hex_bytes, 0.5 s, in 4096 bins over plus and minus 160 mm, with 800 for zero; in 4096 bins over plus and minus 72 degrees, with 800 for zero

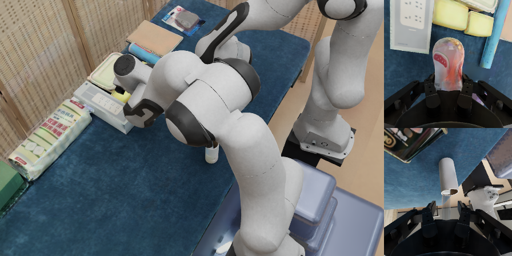R 59 1147 747, -17 57 -80, 95 -13 -29, 49. L -145 1165 902, 15 93 33, 40 -36 84, 51. Camera 1281, 0 83 56, 100 0 0

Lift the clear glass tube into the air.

7F68038447FC8067FFFFE7F58E07346A86BA4F5DE0
